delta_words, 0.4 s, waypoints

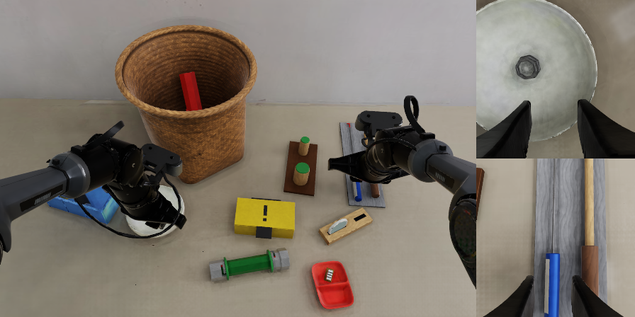R 255 661 490, 3 91 42, 100 0 -8, 26. L -159 663 388, 8 98 15, 88 0 -47, 33. Camera 723, 0 78 63, 100 0 0

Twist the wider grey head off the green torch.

R right 0 open 1 L right 83 up 27 near 57 tipaway 1 cw 32 tipleft 4 open 2
